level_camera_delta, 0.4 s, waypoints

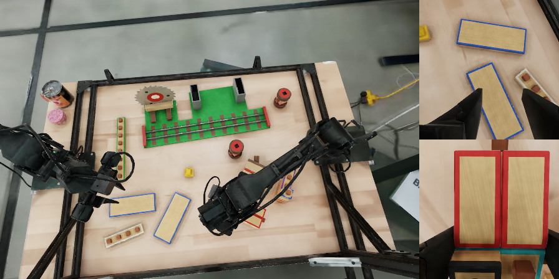R 66 806 85, 1 100 0, 41 -1 91, 63. L -271 701 104, 47 85 -23, -31 -9 -95, 33. Camera 890, -2 93 36, 100 2 0

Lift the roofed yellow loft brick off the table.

R499516506499554500459 L500500500500500500501
